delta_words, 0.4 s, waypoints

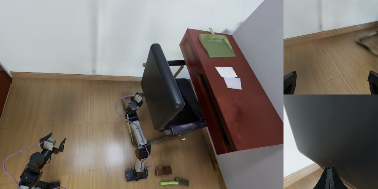R 283 1034 610, 56 -4 83, 83 -3 -56, 0. L -268 1084 239, 28 19 94, 96 -1 -29, 89. Camera 1460, 23 84 50, 96 -26 0

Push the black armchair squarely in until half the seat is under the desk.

R right 3 up 7 near 4 tipaway 1 L tipaway 0 open 1
